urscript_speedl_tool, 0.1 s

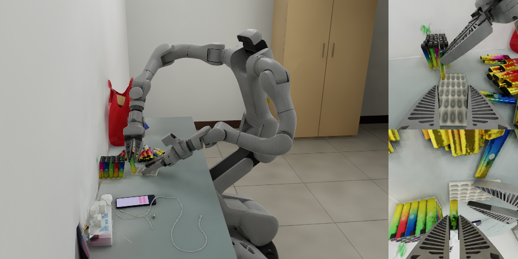R -287 756 1664, -1 71 -70, 99 -9 -10, 19. L -225 807 1673, -85 52 9, 11 0 99, 66. Base. Camera 826, 0 34 94, 100 0 0

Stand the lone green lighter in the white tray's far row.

speedl(in_tool([0.009, 0.009, 0.011, 0.09, 0.00, -0.11]), a=5) # right
rq_move(227) # right
speedl(in_tool([0.000, 0.000, 0.000, 0.00, 0.00, 0.00]), a=5) # left
rq_move(125) # left
set_base([0.000, 0.000, 0.00])
